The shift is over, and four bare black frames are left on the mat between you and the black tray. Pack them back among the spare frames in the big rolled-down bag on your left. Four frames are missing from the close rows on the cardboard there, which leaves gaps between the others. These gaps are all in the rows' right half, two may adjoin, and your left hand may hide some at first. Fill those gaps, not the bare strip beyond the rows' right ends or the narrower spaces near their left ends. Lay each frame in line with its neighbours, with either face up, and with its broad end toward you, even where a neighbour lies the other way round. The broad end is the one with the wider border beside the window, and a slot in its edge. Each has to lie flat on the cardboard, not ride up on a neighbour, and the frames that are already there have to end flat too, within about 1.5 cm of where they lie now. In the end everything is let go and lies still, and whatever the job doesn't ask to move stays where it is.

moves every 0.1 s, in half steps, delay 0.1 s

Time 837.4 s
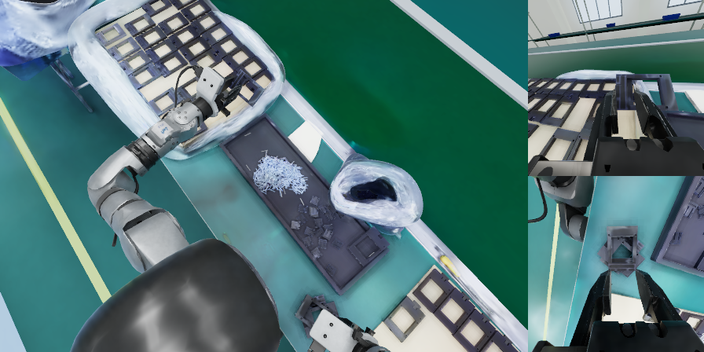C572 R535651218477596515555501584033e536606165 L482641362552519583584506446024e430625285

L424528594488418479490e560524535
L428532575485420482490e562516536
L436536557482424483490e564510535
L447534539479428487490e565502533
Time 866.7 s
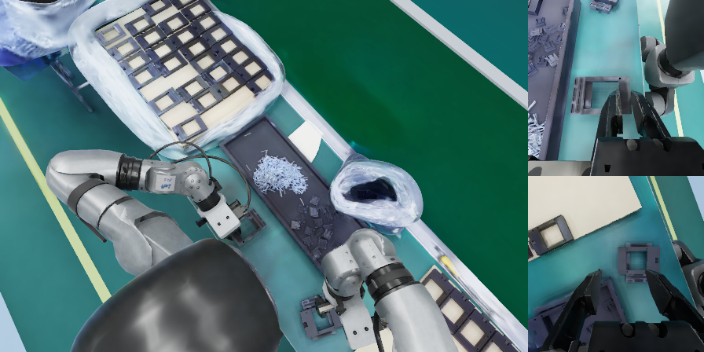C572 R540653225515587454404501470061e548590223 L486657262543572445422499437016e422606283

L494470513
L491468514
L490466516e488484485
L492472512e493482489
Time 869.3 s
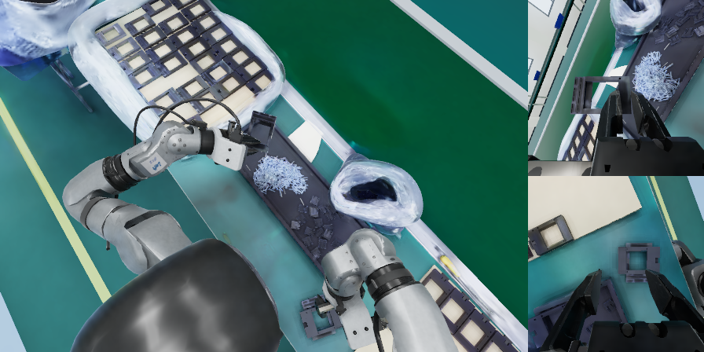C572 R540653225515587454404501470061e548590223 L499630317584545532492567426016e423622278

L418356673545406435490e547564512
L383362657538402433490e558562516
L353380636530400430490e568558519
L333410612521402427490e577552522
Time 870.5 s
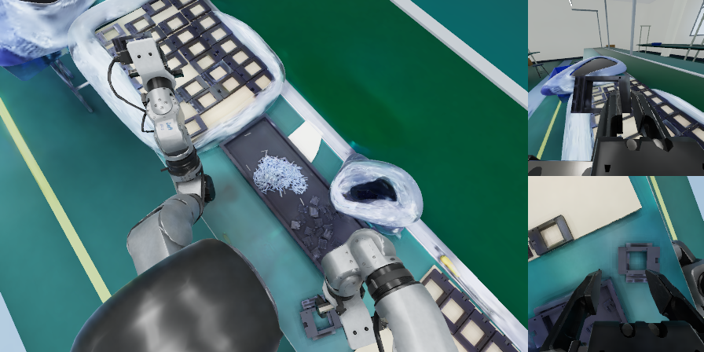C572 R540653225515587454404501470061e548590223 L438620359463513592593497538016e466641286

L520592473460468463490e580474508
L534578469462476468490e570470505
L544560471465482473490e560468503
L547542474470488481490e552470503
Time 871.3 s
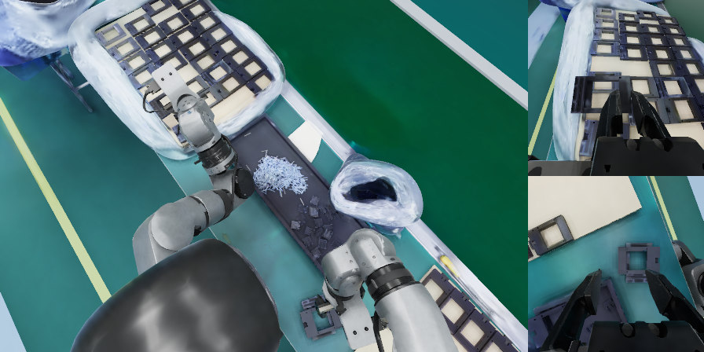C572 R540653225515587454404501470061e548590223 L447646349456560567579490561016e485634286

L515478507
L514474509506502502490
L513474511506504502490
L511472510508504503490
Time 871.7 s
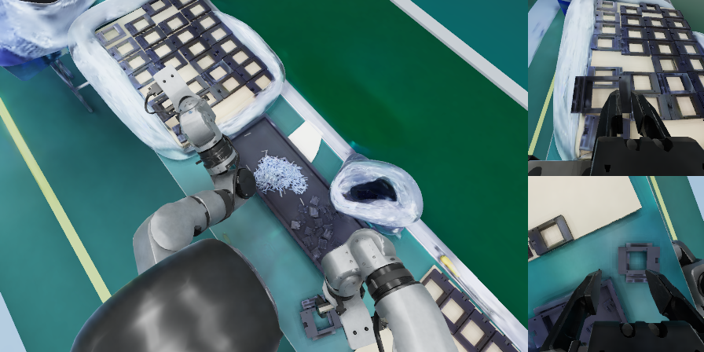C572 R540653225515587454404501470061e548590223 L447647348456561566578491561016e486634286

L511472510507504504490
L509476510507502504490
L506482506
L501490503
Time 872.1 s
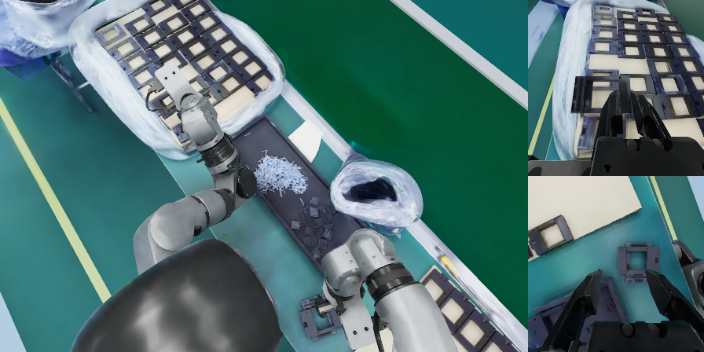C572 R540653225515587454404501470061e548590223 L448644349456559568579490560016e486633287

L502496501
hold
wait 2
L498512499
L496524499
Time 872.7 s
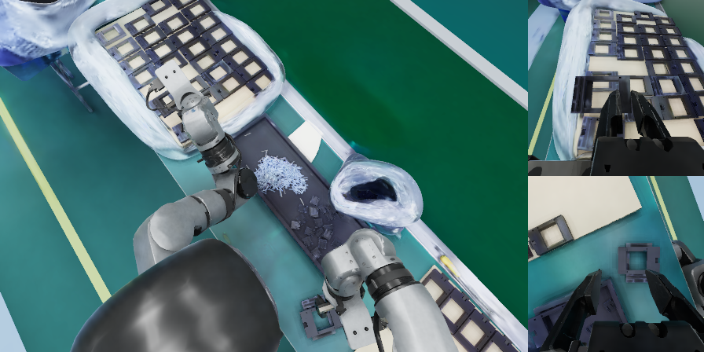C572 R540653225515587454404501470061e548590223 L449643350456558568580491560016e486634286

L493532496
L493534496
L494530498
L494528498
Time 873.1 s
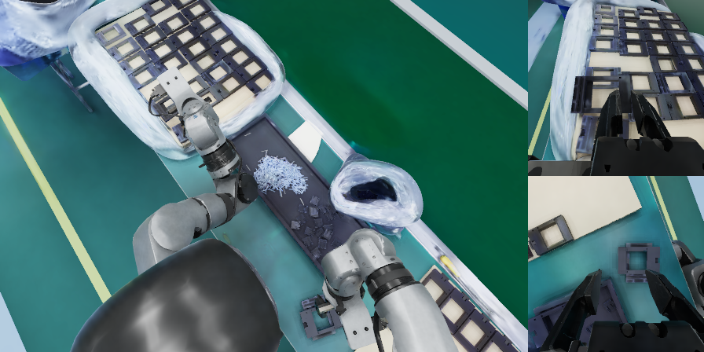C572 R540653225515587454404501470061e548590223 L448648349455558568579491561016e486636284

L494528498500502500490
L496528499
L494524498
L496520499
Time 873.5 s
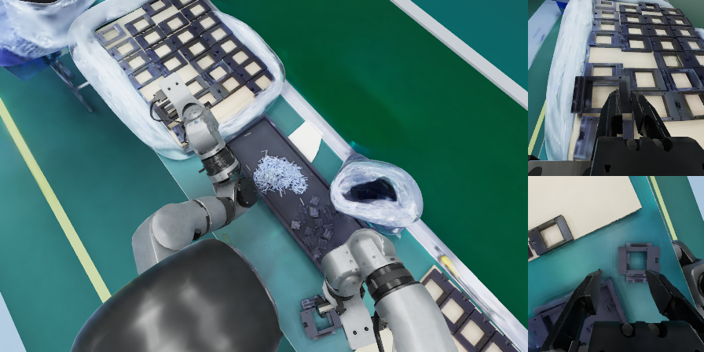C572 R540653225515587454404501470061e548590223 L447652348455557568580491560016e486638282

L496518499
L498518499
L498518499
L499516497
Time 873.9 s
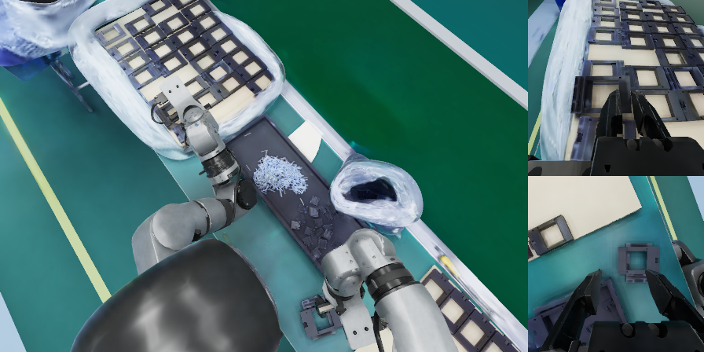C572 R540653225515587454404501470061e548590223 L447654348455557569580491560016e486638281

L497512497
L497510497
L497508497
L499508496
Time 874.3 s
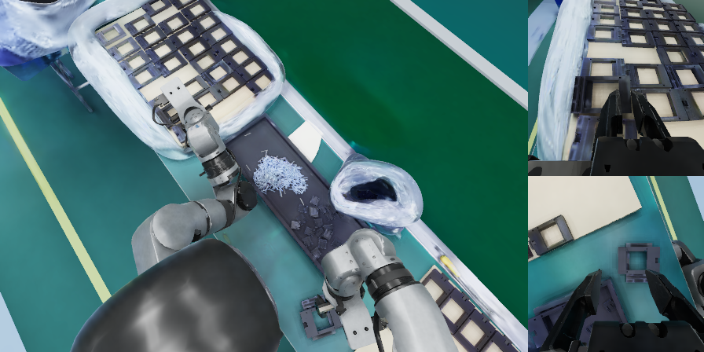C572 R540653225515587454404501470061e548590223 L447655348455557569580491560016e486639280

L500508494
L501506492
L499502491
L498502493
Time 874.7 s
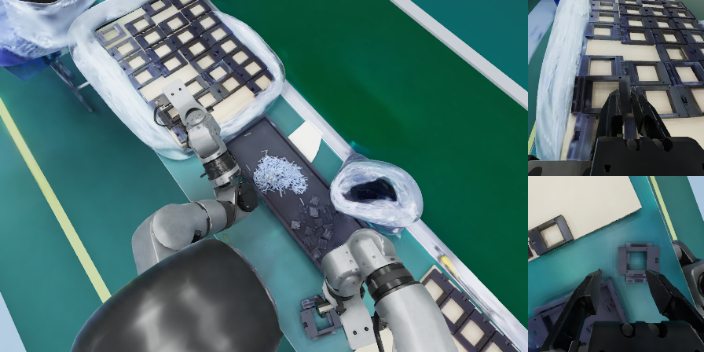C572 R540653225515587454404501470061e548590223 L448655348456558569580491559016e486639280

L497506495491500495490
L497510497481502487490
L497510497483502488490
L500510494489504494490
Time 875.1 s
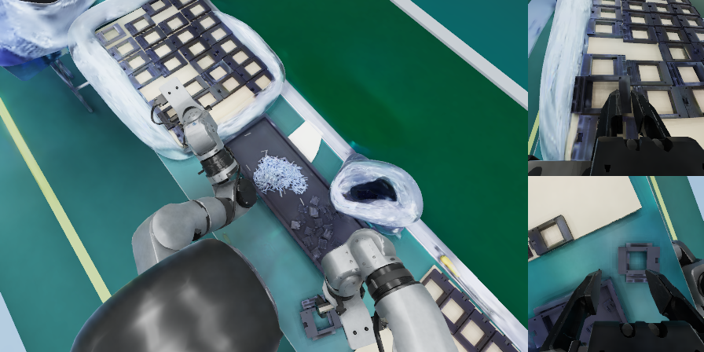C572 R540653225515587454404501470061e548590223 L447656347459564565579490560016e486638282

L501510496493502502490
L498506499494500506490e508494503
L496508499490500511490e510492501
L497510501489500513490
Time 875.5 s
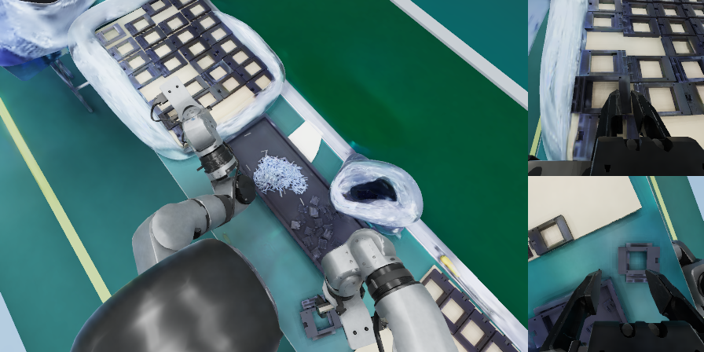C572 R540653225515587454404501470061e548590223 L448656347458565563580494560016e486637283

L497512497490500511490
L500506500496500505490
hold
hold
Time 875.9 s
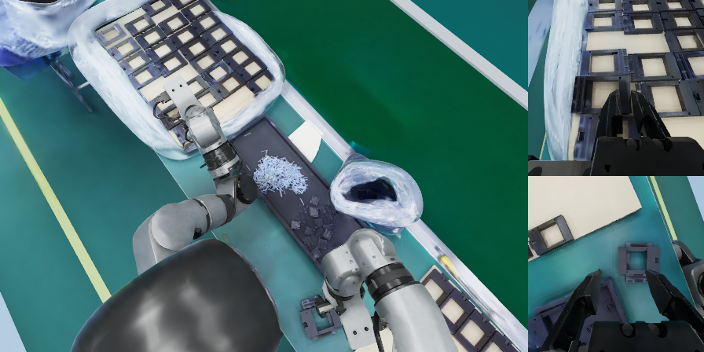C572 R540653225515587454404501470061e548590223 L447657347455565561580499560016e486636283

hold
hold
L500502500497500501514
L500502500498500499508
L500502500500500500505
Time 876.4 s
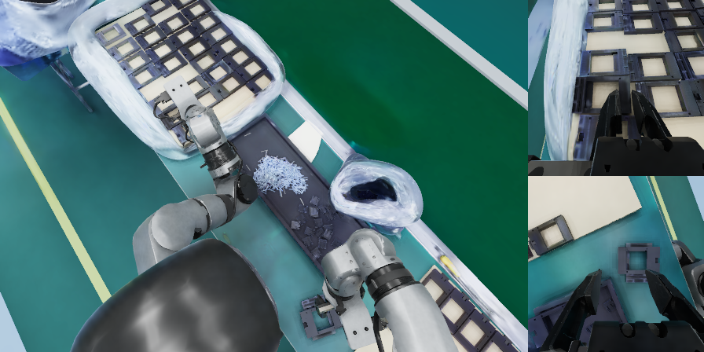C572 R540653225515587454404501470061e548590223 L448658347455566561580500560024e487636283

hold
hold
hold
L499488497
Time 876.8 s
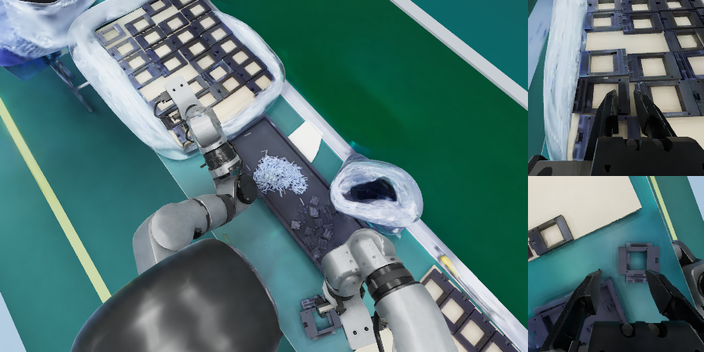C572 R540653225515587454404501470061e548590223 L448657347455565561580500560023e486636284

L499476497
L501472498
L505470497500502500512
L509470492498502499512
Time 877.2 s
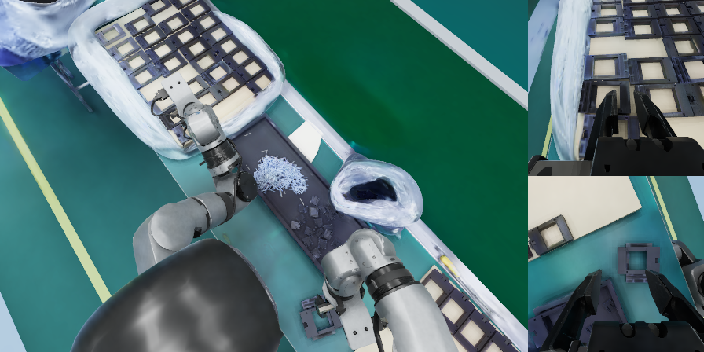C572 R540653225515587454404501470061e548590223 L447653347455565561580500560031e486635285

L510468489500500500507
L511468487
L511470487e518482504
L513470487e518480504
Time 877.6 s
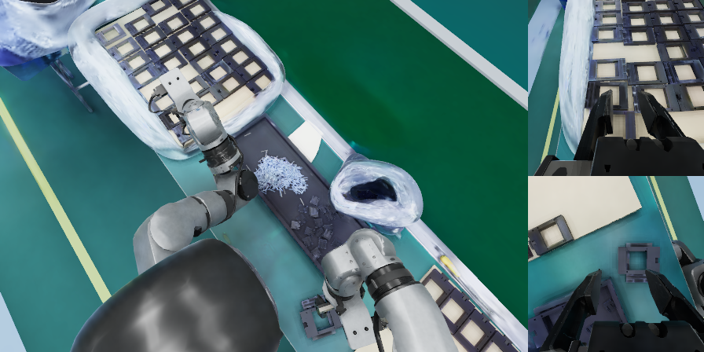C572 R540653225515587454404501470061e548590223 L449648345455565561580499560034e487633286

L509470486
L506478487
L503486492
L503494497
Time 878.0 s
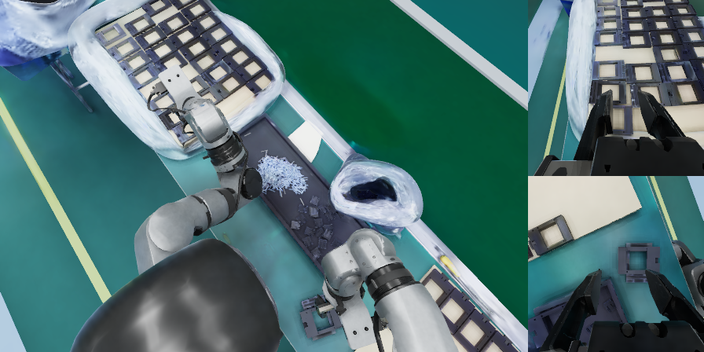C572 R540653225515587454404501470061e548590223 L450644343454565561580500560034e489631287

hold
hold
hold
R502504494491500497469
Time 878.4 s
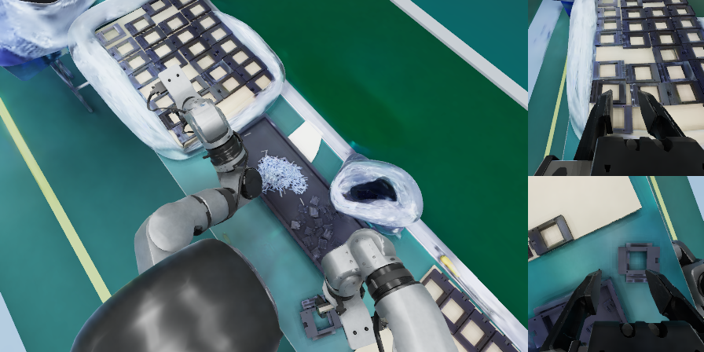C572 R540653225515587454404501470061e547590224 L450644343454565561580500560034e489631287

R503510486479500493469
R505518480471500492482
R507522479470504490500
R507528479468504489500
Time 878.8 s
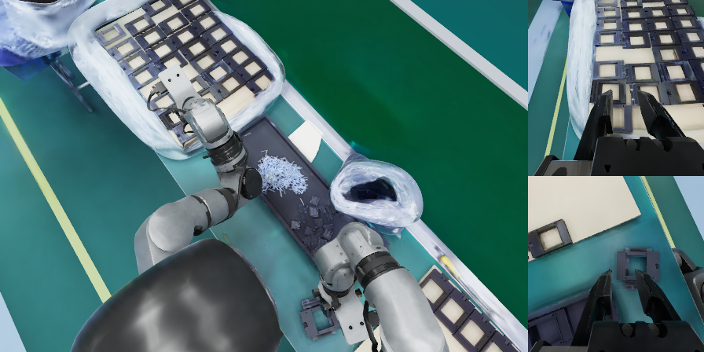C572 R539656223519579442405500468031e544593229 L450643343455565561580500560034e489631287

R509532480468504489500
R513530486480502489500
R520524492492502491500
R511516493
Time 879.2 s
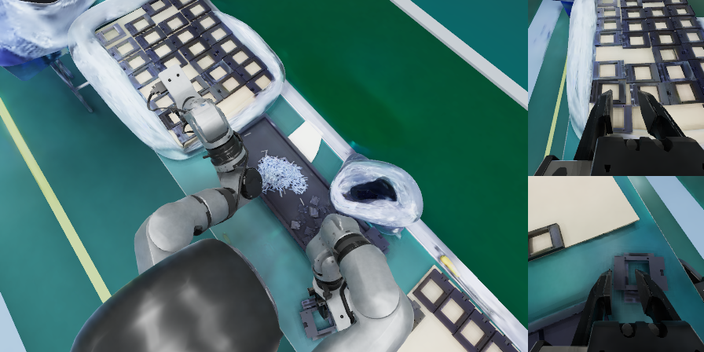C572 R539661220520570432405498470031e540598236 L450643343455565561580500560034e489631287

R509508499
R506502502499498497468
R504502501501498498468
R503500499499500497482
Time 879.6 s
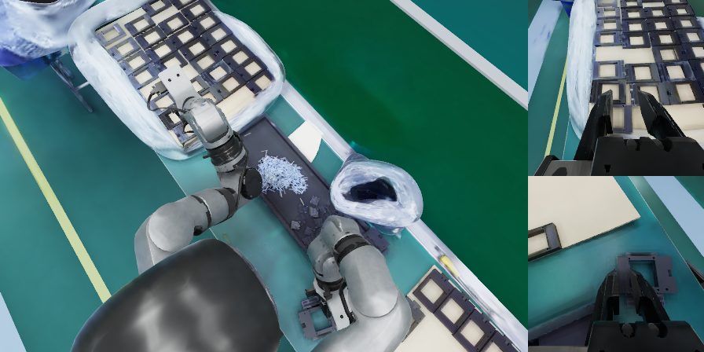C572 R539662220521570431405499470015e540599236 L450643343455565561580500560034e489631287

R505500497501500498485
R506500500501500498485
R503500499501500498485
R502464501
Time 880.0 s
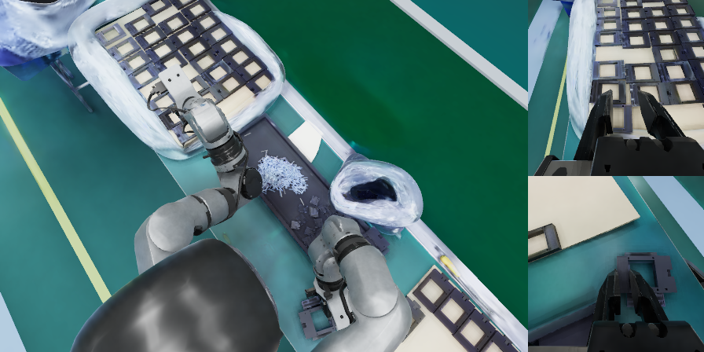C572 R540661220521570432404500470015e540596236 L450643343455565561580500560034e489631287

R500430500
R495442496
R491474490494500504490
R494496492496500505490
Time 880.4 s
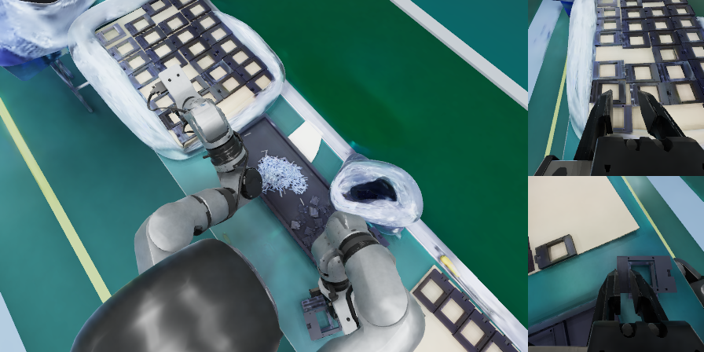C572 R541654220523570432405501469015e539591235 L450643343455565561580500560034e489631287

R499498497
Re495494503
hold
hold
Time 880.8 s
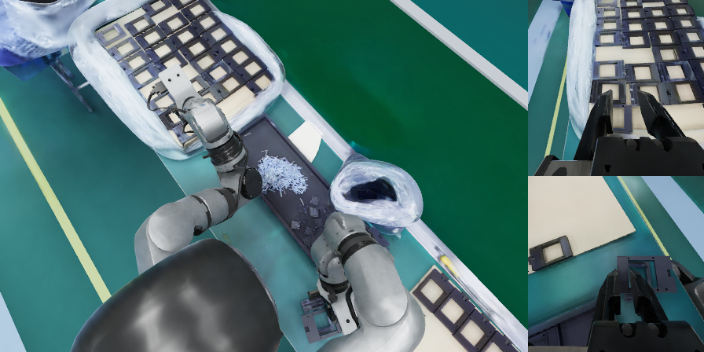C572 R540653220522570432405499469015e539591236 L450643343455565561580500560034e489631287

hold
hold
R494502500502506501490e500496500
R477504499506518506490e504492493
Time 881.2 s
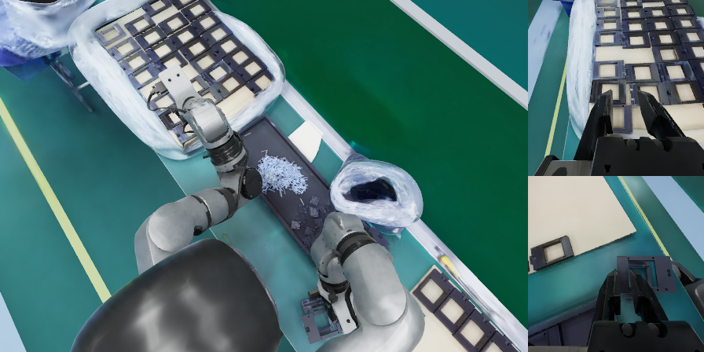C572 R540654220521570432405500470015e539590235 L450643343455565561580500560034e489631287

R453508503514534513490e512484483
R429508510523552520490e520478473
R411506525530568525490e522474465
R406500540531580525490e522472459
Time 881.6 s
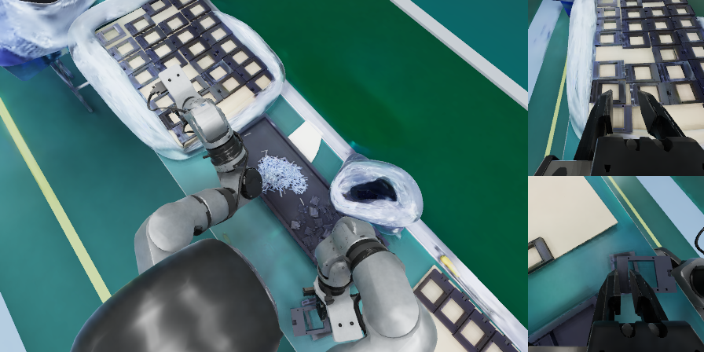C572 R531655221496579438400492497015e542587231 L450643343455565561580500560034e489631287

R409492558532586524490e521472456
R421484570529588520490e517474455
R439478574526586517490e515478456
R457476570518578515490e512482460
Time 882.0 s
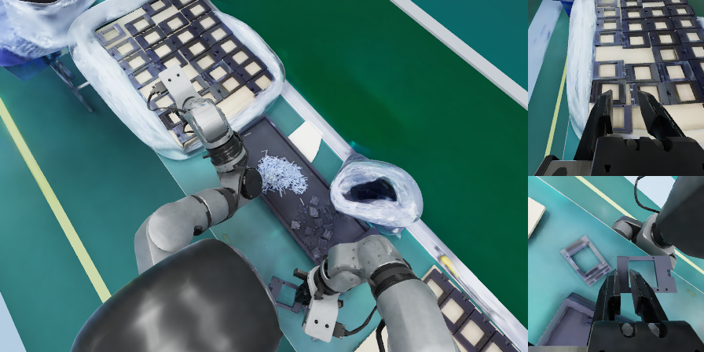C572 R518653231460585466413477544015e545582223 L450643343455565561580500560034e489631287

R472478558513562511490e508486469
R482484540508542509490e505492480
R488490523504520506490e501496492
R492496512503508503490
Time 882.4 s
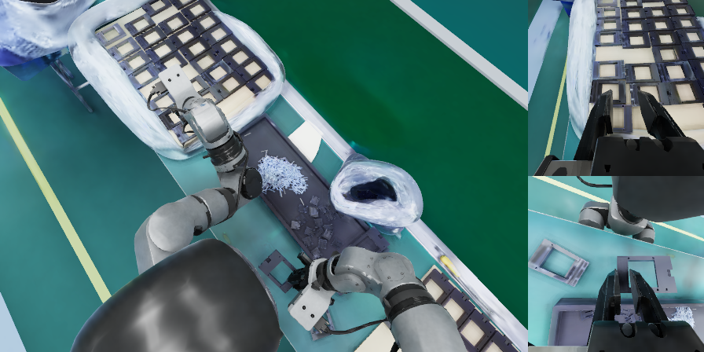C572 R515650238450585483430471566015e547580218 L450643343455565561580500560034e489631287

R494496506
R494496504
R496496507
R496496507
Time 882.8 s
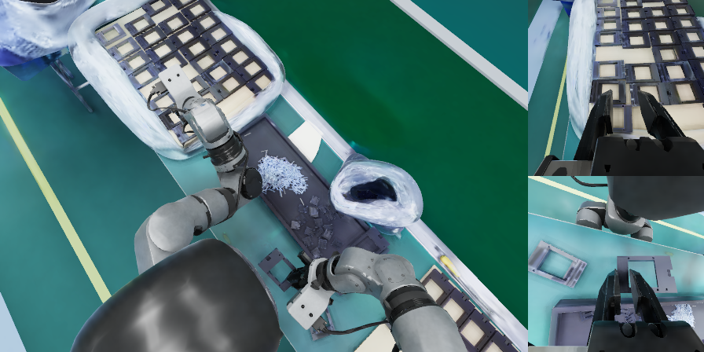C572 R514650238449585484431471566015e547580218 L450643343455565561580500560034e489631287

R496496507
R496496505
hold
hold
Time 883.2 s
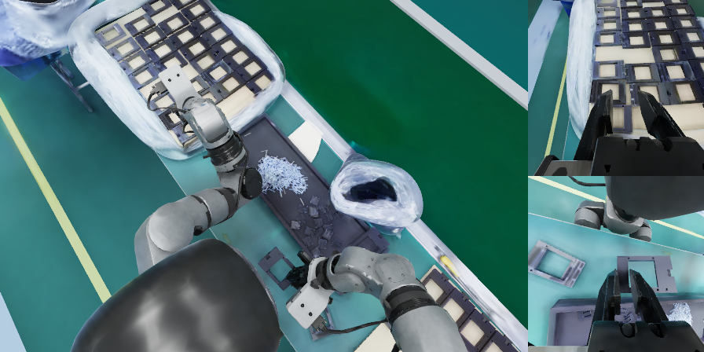C572 R514650239449585485431470566015e547580218 L450643343455565561580500560034e489631287

hold
R494500504499502502490e499502502
R480500516502510507490e501504504
R463498534503522516490e502510507
R445494549502536524490e503514510
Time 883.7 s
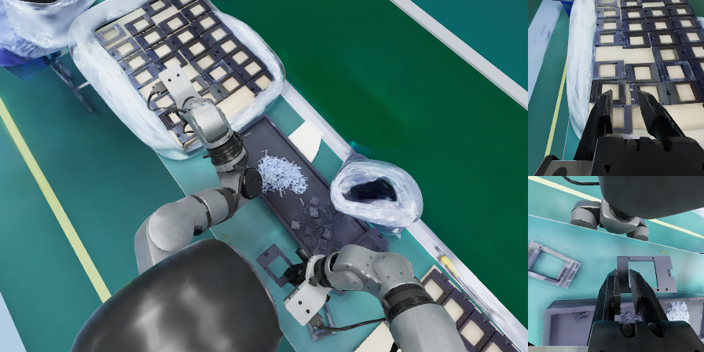C572 R511650242445583489436467569015e547581219 L450643343455565561580500560034e489631287

R433492562500548530490e502518511
R432490570495558532490e502522513
R436494571489566532490e502524513
R445498568483570530490e502526513
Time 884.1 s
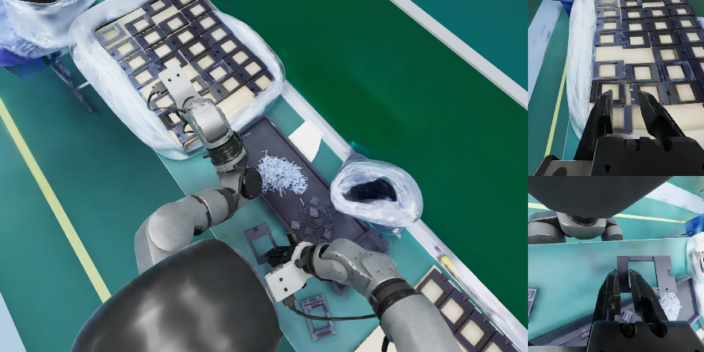C572 R500649254431572508468460586015e547585221 L450643343455565561580500560034e489631287

R455506559476570526490e502528513
R464516543468566521490e502528513
R472526526463562517490e500528513
R477532507458554513490e500526513
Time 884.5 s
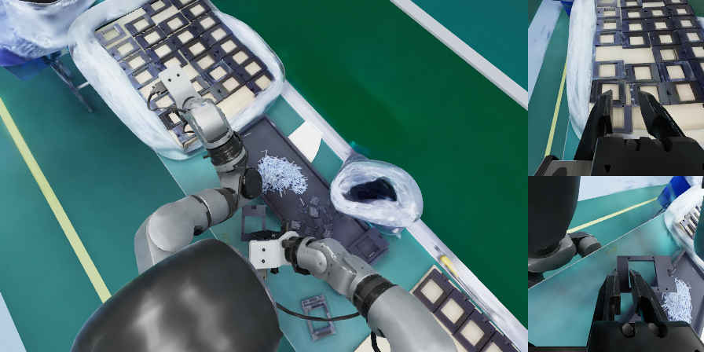C572 R493651262429565526511474596015e547589224 L450643343455565561580500560034e489631287

R480534491459544509490e499524510
R483532482463534504490e499520508
R486526478470524502490e500516506
R489516482480512502490e499510504
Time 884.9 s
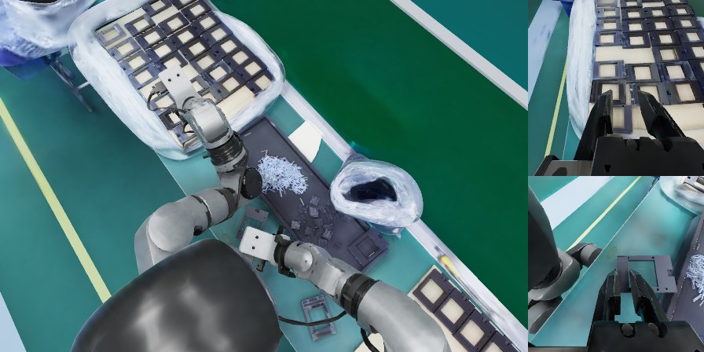C572 R490657261433569527534496594015e547593226 L450643343455565561580500560034e489631287

R491506489490504503490e500506500
R493500496
R493498496
R494496498
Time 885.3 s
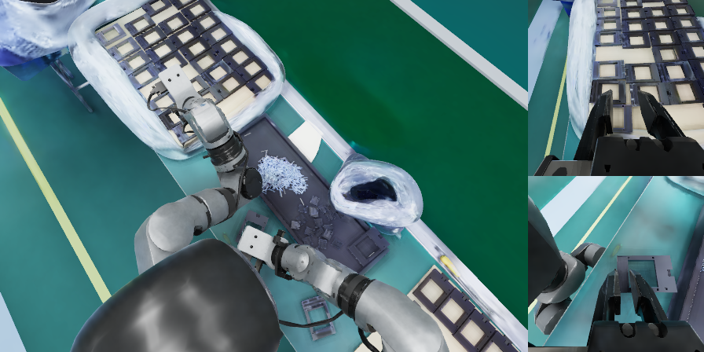C572 R490658260433570526537500593015e547594226 L450643343455565561580500560034e489631287

R495498496
R495498496
R496498499
hold
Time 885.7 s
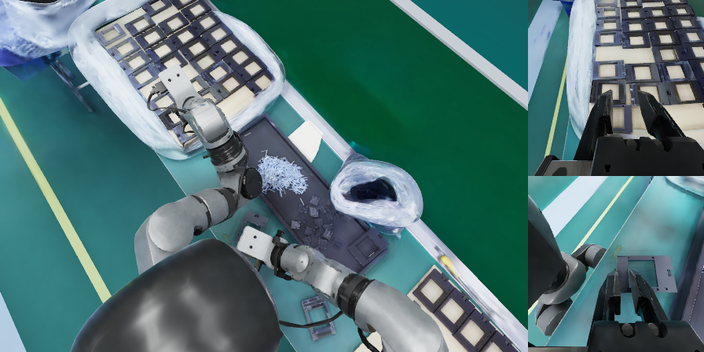C572 R489658260433569526537501593015e547594226 L450643343455565561580500560034e489631287

hold
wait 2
R500522500
R502540501
R504538501
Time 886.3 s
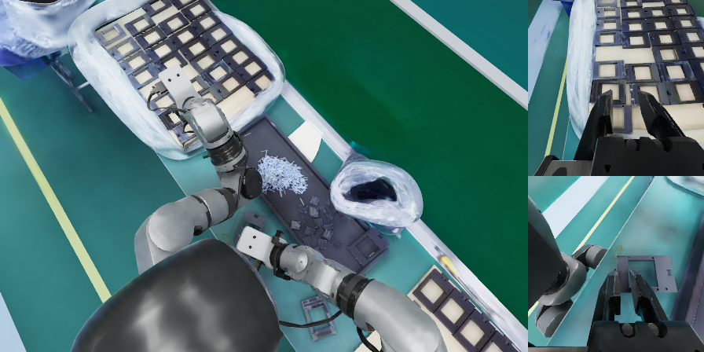C572 R489661259432569525536502593015e547596226 L450643343455565561580500560034e489631287

R506518502
R502506501
R500502500500500500514
R500502500500500500511
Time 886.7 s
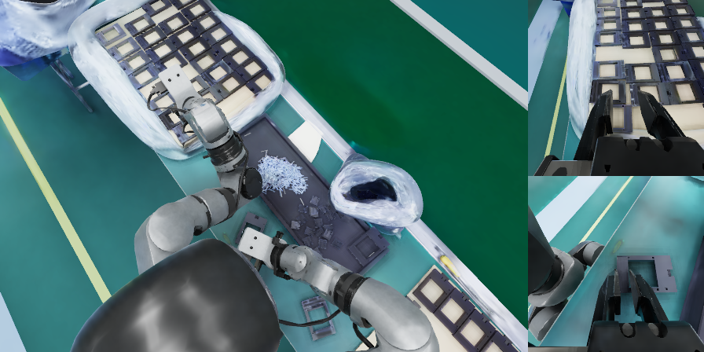C572 R490663260433569526537501593021e547598227 L450643343455565561580500560034e489631287

R501502498500500500508
hold
hold
hold
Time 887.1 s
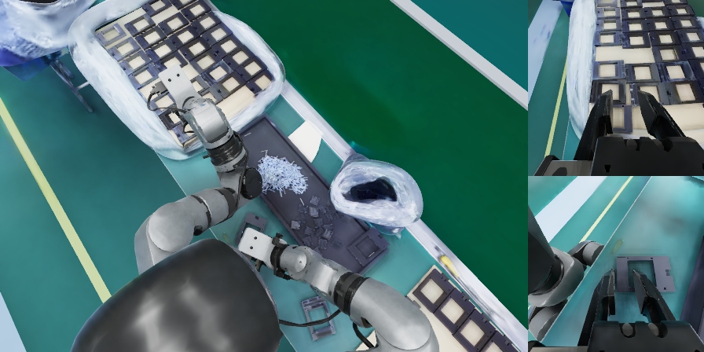C572 R490663260433569526537501593025e547598227 L450643343455565561580500560034e489631287

R498484499
R498468499
R500452500500500500510
R498448499500500500510
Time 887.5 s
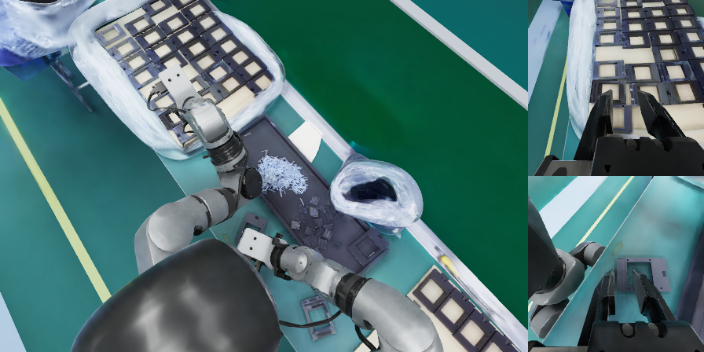C572 R490659260433569527536499593029e547595226 L450643343455565561580500560034e489631287

R498464499499500502505
R497484497
R498496499
hold
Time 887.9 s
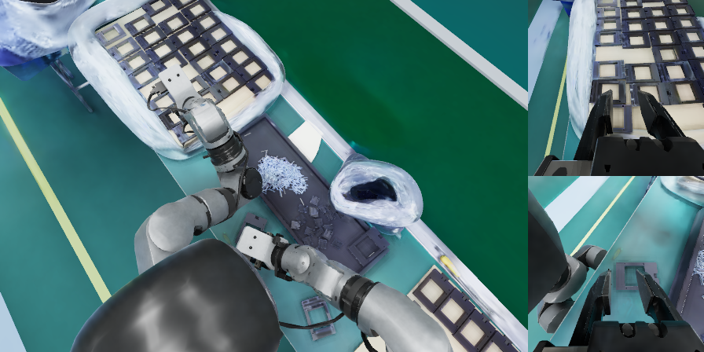C572 R490655260433569526536499593034e547591225 L450643343455565561580500560034e489631287

hold
R501496503e500498500
R504494506501500504500e501500496
R511488512503500510500e506502489
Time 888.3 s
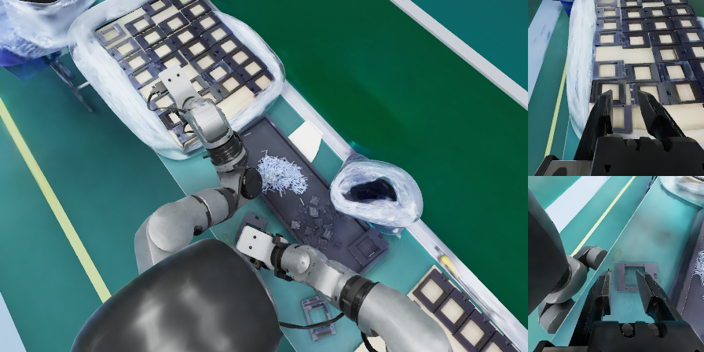C572 R489654259432569526536501593034e547591224 L450643343455565561580500560034e489631287

R516480520508500515500e510506484
R525478519511496518500e512508479
R535476516513492519500e513510475
R546474507515486518500e514510471
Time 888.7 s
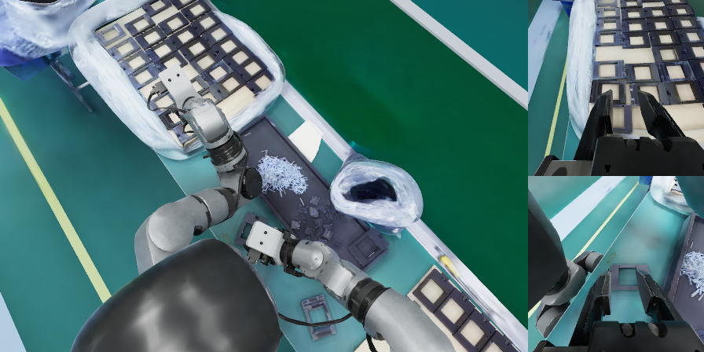C572 R493650263424559528535501594034e549592221 L450643343455565561580500560034e489631287

R556476496518482515500e513510467
R564482479520476509500e512512464
R572490461518472504500e513512462
R579498442516468497500e512512460
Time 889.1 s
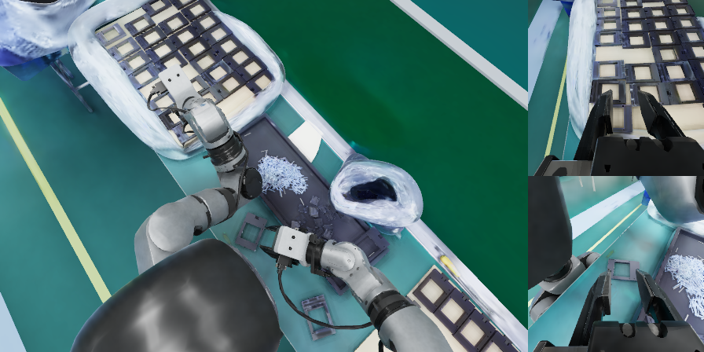C572 R504647259417550523523493597034e552595215 L450643343455565561580500560034e489631287

R583506423511464491500e510510459
R587516407508460484500e508508458
R587522392503458480500e505508461
R586526383497460478500e502506463
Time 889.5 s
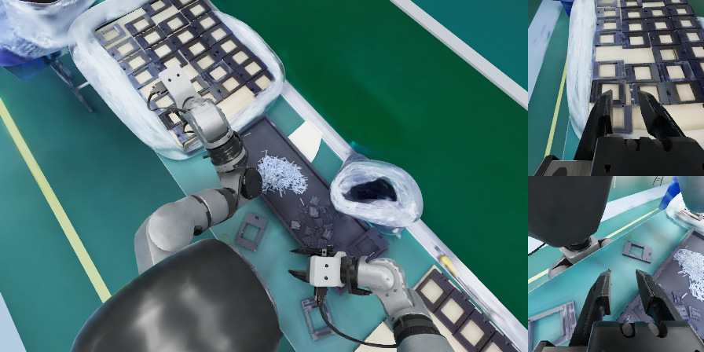C572 R518649245417555508501488599034e553596207 L450643343455565561580500560034e489631287

R583526380493462477500e501506465
R576524382489464475500e500504468
R569520390489468477500e499502472
R558514404487472481500e499502477
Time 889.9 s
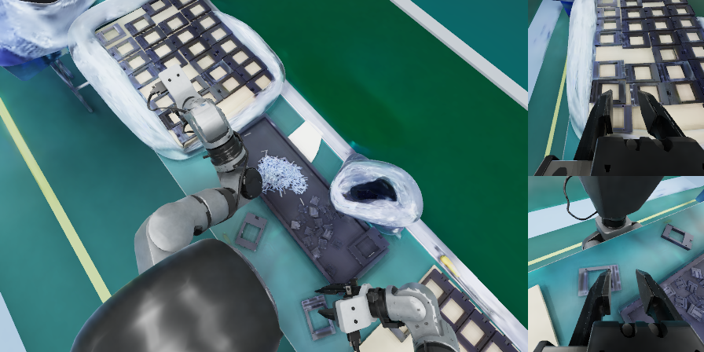C572 R531653225425565488479493597034e553597201 L450643343455565561580500560034e489631287

R545512424488480485500e499502483
R530508449491488490500e499502489
R518504472494494494500e500500494
R509502486
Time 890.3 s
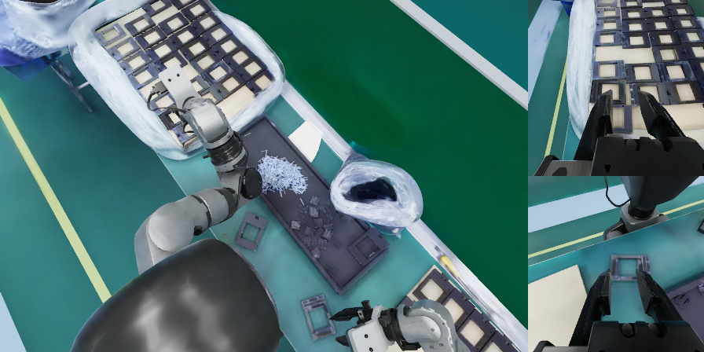C572 R537654215431569478469499595034e553598199 L450643343455565561580500560034e489631287

R505502491
R504502495
R504502495
R504502495
